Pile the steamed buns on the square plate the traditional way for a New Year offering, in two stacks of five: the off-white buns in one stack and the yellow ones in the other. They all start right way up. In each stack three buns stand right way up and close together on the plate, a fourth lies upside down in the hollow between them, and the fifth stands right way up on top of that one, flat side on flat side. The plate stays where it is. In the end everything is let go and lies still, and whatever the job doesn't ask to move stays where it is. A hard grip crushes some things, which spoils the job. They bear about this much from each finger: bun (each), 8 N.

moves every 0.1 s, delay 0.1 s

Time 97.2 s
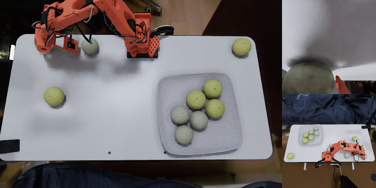C577 R427630316449586499499498400051

R499480485505485505500
R499474474511472510500
R502475463514462513500
R505479459516458515500
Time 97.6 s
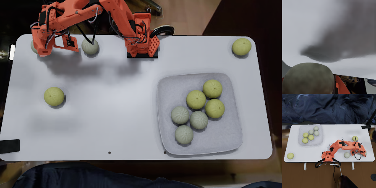C577 R428624309447584494525509404051

R508481457517457516500
R510482458517458517500
R513483459517459519500
R515484460517459520500
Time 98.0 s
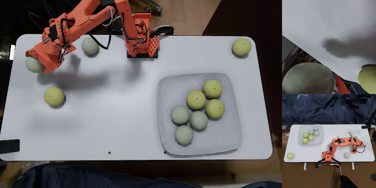C577 R432620293439577480570540442051

R518485461517460522500
R520486462517461523500
R522486463517461524500
R524487464516463525500
